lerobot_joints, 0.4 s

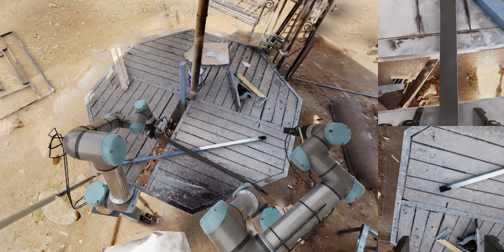R joints 46 -126 110 -95 -70 -41, 379 -494 422, 49 2 -87, -1 100 1, 87. L joints -91 -106 -121 -48 79 -68, 464 248 24, -8 -19 -98, -93 37 0, 61. Camera -149 -61 1298, 49 7 -87, 15 -99 0
{"right_j1.pos": 45.9, "right_j2.pos": -126.3, "right_j3.pos": 109.8, "right_j4.pos": -94.7, "right_j5.pos": -69.6, "right_j6.pos": -40.8, "right_grip.pos": 100, "left_j1.pos": -90.6, "left_j2.pos": -105.7, "left_j3.pos": -120.6, "left_j4.pos": -47.9, "left_j5.pos": 78.8, "left_j6.pos": -68.3, "left_grip.pos": 69}

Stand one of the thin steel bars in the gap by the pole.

{"right_j1.pos": 45.9, "right_j2.pos": -126.3, "right_j3.pos": 109.8, "right_j4.pos": -94.7, "right_j5.pos": -69.6, "right_j6.pos": -40.8, "right_grip.pos": 100, "left_j1.pos": -90.6, "left_j2.pos": -105.8, "left_j3.pos": -120.6, "left_j4.pos": -47.8, "left_j5.pos": 78.8, "left_j6.pos": -68.3, "left_grip.pos": 23}
